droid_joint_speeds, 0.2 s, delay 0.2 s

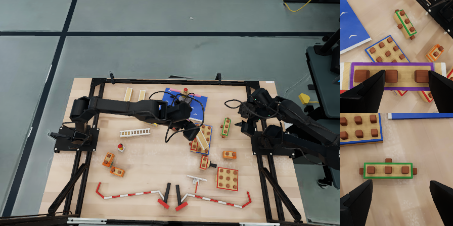R joints -43 37 33 -57 -11 -24, 94 -309 128, 19 48 -86, 96 -29 5, 59. L joints 0 111 100 -39 -9 -44, 21 -62 209, 16 -63 -76, -71 -60 36, 45. Camera -307 13 1034, 42 1 -91, 2 -100 0

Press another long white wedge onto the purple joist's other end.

[-0.05, 0.06, -0.20, 0.19, -0.09, -0.01, 0.26, -0.06, -0.03, 0.01, -0.06, 0.03, 0.20, 1.00]
